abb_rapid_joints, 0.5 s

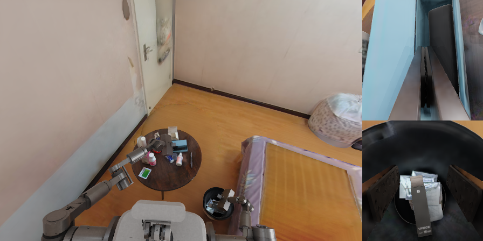R joints 110 -74 -81 -45 48 64 -95, 456 -379 299, 29 44 -85, 87 -48 5, 51. L joints -142 -104 146 -36 -44 40 48, 756 -9 614, 42 -52 -74, -91 -19 -38, 0. Camera -114 -56 1858, 69 1 -72, 5 -100 3
T_ROB_R: MoveAbsJ [109.6,-73.5,-81.0,-45.4,48.0,64.2,-95.3], vmax, fine, tool0;
T_ROB_R: g_MoveTo 50.8;
T_ROB_L: MoveAbsJ [-141.8,-104.1,145.5,-36.0,-44.0,39.9,48.1], vmax, fine, tool0;
T_ROB_L: g_MoveTo 0.0;

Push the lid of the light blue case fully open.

T_ROB_R: g_MoveTo 51.0;
T_ROB_L: MoveAbsJ [-141.1,-101.8,147.6,-43.2,-40.8,43.6,41.7], vmax, fine, tool0;
